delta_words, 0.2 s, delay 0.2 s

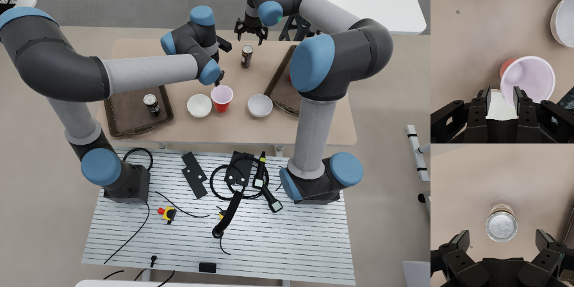R 156 829 839, 0 100 0, 96 0 -29, 85. L -7 836 628, 12 98 -14, 67 -19 -71, 30. Camera 988, 0 93 38, 100 0 0

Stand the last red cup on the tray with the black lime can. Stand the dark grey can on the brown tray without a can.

R left 1 down 21 tipaway 0 open 1 L right 4 down 24 near 6 tipaway 0 close 1
